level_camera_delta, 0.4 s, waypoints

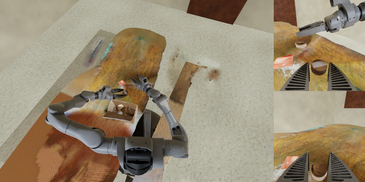R -12 1186 858, -49 36 79, 85 -1 53, 57. L -110 1235 721, 84 42 35, 42 -8 -90, 55. Camera 1259, 1 86 51, 100 -1 0

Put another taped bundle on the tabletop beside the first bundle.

R500500500500500500499 L501496503501499500501
